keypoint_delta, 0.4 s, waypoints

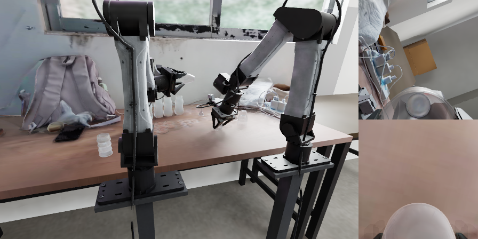R 179 302 759, -22 90 37, 85 -1 52, 43. L 14 93 747, 79 -9 61, 14 -94 -32, 43. Camera 324, 0 34 94, 100 0 0

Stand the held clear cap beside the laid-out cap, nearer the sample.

R502487498472495493516497518 L500500500499510503501490497
